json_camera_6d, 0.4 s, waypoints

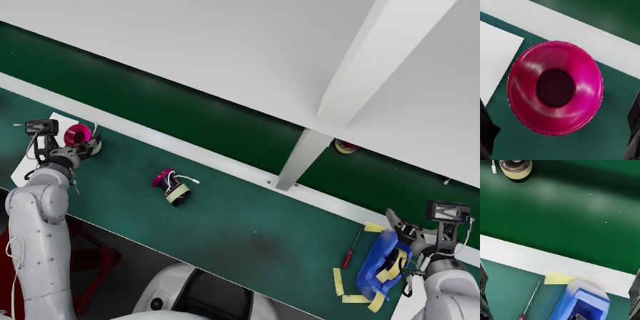R 403 118 706, 9 -63 77, 99 10 -4, 121. L -458 -64 869, -5 -65 76, 100 -7 0, 109. Camera 919, 0 -27 -96
{"right": {"position": [0.403, 0.118, 0.706], "rotation": [0.050, -0.772, -0.634, 0.995, 0.095, -0.038], "gripper": 0.121}, "left": {"position": [-0.458, -0.064, 0.869], "rotation": [-0.051, -0.758, -0.650, 0.998, -0.070, 0.002], "gripper": 0.109}}

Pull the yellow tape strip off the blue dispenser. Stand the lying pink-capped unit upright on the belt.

{"right": {"position": [0.403, 0.118, 0.706], "rotation": [0.050, -0.772, -0.634, 0.995, 0.095, -0.038], "gripper": 0.121}, "left": {"position": [-0.435, -0.050, 0.818], "rotation": [-0.178, -0.837, -0.518, 0.984, -0.149, -0.097], "gripper": 0.110}}
